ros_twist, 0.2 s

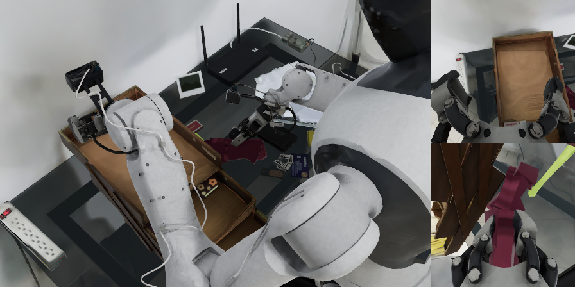R 430 -80 77, 26 77 -58, 53 -62 -58, 28. L 558 243 358, 79 -12 -60, -16 -99 -1, 120. Camera -110 595 1137, 42 -47 -78, -74 -67 0

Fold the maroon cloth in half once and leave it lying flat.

right_twist: {linear: {x: -0.001, y: -0.001, z: 0.004}, angular: {x: -0.02, y: -0.01, z: 0.01}}
right_gripper: {position: 0.024}
left_twist: {linear: {x: 0.000, y: 0.000, z: 0.000}, angular: {x: 0.00, y: 0.00, z: 0.00}}
left_gripper: {position: 0.120}
